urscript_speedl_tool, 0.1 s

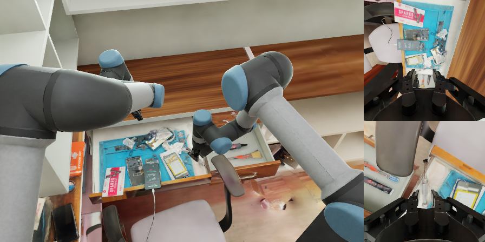R 83 1209 796, 0 100 0, -77 0 -64, 28. L -174 898 800, 20 98 6, -27 0 96, 42. Camera 1431, 0 77 64, 100 0 0

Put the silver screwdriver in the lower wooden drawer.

speedl(in_tool([-0.005, 0.000, 0.013, 0.00, 0.00, 0.00]), a=5) # right
rq_move(173) # right
speedl(in_tool([0.000, 0.000, 0.000, 0.00, 0.00, 0.00]), a=5) # left
rq_move(129) # left
